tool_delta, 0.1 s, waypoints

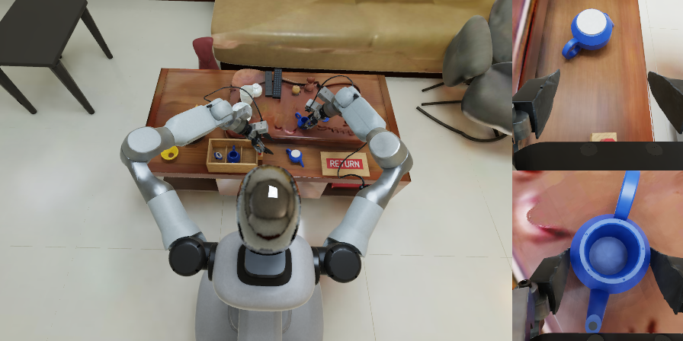R 240 1111 848, -42 87 27, 54 0 84, 62. L 77 1064 681, 71 70 -8, -4 -8 -100, 73. Camera 1176, 1 88 47, 100 -1 0

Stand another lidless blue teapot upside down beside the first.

R505499492500500500488 L501502496504503504512
